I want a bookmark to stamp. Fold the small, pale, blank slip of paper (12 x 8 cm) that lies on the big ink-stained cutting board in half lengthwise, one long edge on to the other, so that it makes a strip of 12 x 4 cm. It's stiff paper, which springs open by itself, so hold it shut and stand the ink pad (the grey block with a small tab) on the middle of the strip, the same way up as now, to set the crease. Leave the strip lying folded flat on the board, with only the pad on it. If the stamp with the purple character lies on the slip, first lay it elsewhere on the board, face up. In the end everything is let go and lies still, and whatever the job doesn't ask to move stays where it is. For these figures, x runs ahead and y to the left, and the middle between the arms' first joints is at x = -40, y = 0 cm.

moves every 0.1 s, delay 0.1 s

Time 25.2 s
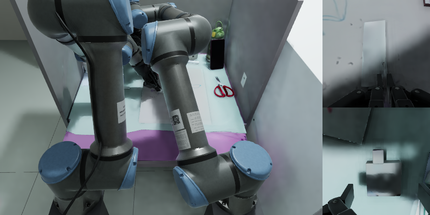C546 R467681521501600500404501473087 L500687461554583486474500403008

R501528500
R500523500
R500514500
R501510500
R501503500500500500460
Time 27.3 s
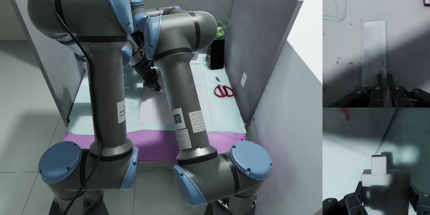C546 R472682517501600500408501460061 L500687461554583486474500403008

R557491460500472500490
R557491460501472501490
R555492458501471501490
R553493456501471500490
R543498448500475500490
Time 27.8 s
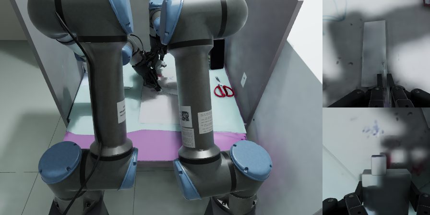C546 R499678497500600500438500422061 L500687461554583486474500403008

R536501443500479500490
R526506437500481500490
R523508436501481500490
R513518444501484500490
R506526454500488500490
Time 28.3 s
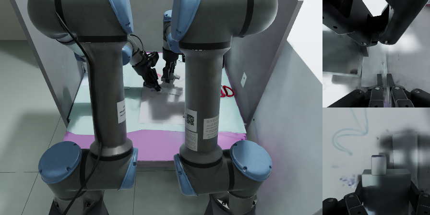C546 R513680470500600500467500406061 L500687461554583486474500403008

R498525476500493500490
R495517490500497500490
R496507501
R498504499
hold
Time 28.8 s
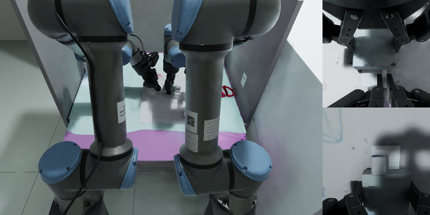C546 R513688461500600500474500403061 L500687461554583486474500403008

hold
R499500499500500500515 L500500500500500500514
R499499499500500500515 L500500500500500500511
R500499500500500500515 L499499500500500500511
R500498500500500500512
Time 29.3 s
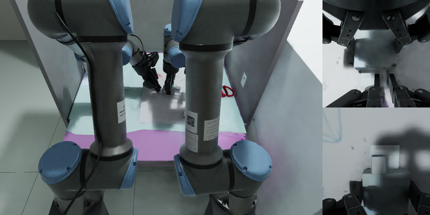C546 R513688461500600500474500403070 L500687461554583486474500403018

R500490500 L496491501
R500481500 L494483502
R501467501 L490470503
R502460501 L487464503
R504455500 L485459504
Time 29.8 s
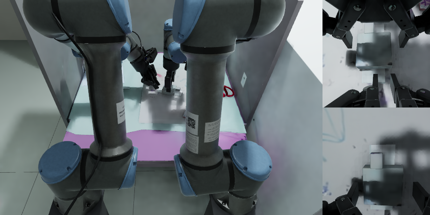C546 R513681461500600500474500403076 L497681462554583485474499403019

R506455500 L484459504
R506462500 L487465504
R505468501 L489470503
R503482501 L494484502
R502491501 L497492501
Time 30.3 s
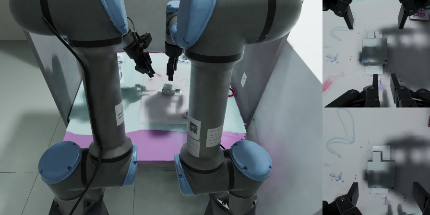C546 R515665460500600500474500403076 L492665463554583485475500403019

hold
hold
hold
hold
hold
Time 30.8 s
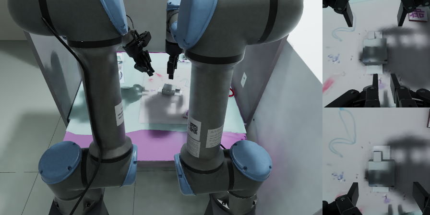C546 R515664460500600500474500403076 L491664463554583485474500403019

hold
hold
hold
hold
hold
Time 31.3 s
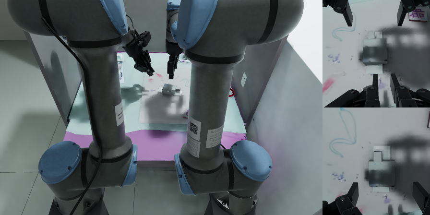C546 R515663460500600500474500403076 L491664463554583485474500403019

hold
hold
hold
hold
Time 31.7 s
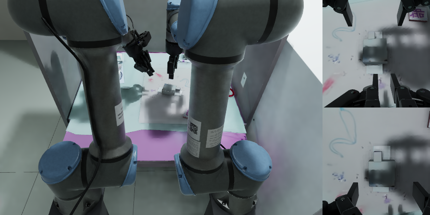C546 R515663460500600500474500403076 L491664463554583486474500403019

hold
hold
hold
hold
hold
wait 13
done
